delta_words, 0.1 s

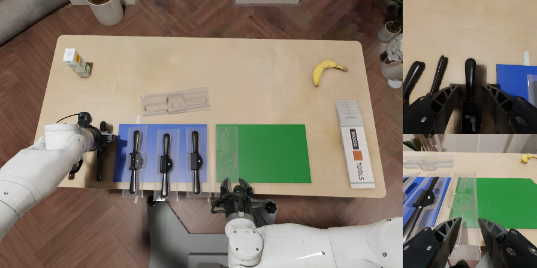R 91 819 89, 0 66 75, 100 1 0, 32. L -357 840 246, -1 94 34, 100 0 4, 42. Camera 854, -1 96 29, 100 1 0

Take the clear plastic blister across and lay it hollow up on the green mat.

R right 1 tipaway 0 open 15 L right 0 tipaway 0 close 42
